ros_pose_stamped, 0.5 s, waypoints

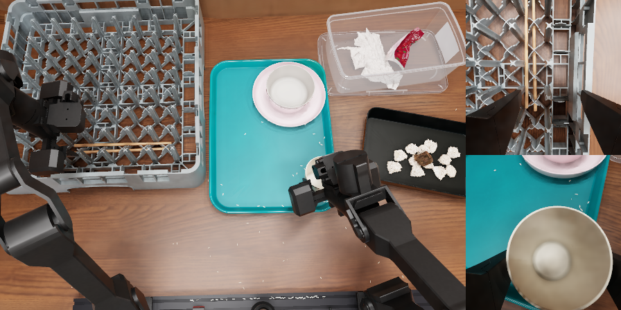R 274 -155 82, 58 19 -79, 31 -95 -1, 69. L 343 365 162, 0 -25 -97, -100 -1 1, 58. Camera 35 31 911, 34 1 -94, -2 -100 -2
right_pose: {position: {x: 0.2738, y: -0.1552, z: 0.0815}, orientation: {x: -0.935, y: -0.148, z: -0.317, w: 0.054}}
right_gripper: {position: 0.0693}
left_pose: {position: {x: 0.3433, y: 0.3649, z: 0.1618}, orientation: {x: 0.704, y: -0.698, z: 0.088, w: 0.091}}
left_gripper: {position: 0.0585}

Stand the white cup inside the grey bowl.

right_pose: {position: {x: 0.3602, y: -0.1382, z: 0.1447}, orientation: {x: -0.935, y: -0.147, z: -0.319, w: 0.054}}
right_gripper: {position: 0.0632}
left_pose: {position: {x: 0.3432, y: 0.3648, z: 0.1619}, orientation: {x: 0.704, y: -0.699, z: 0.088, w: 0.091}}
left_gripper: {position: 0.0596}
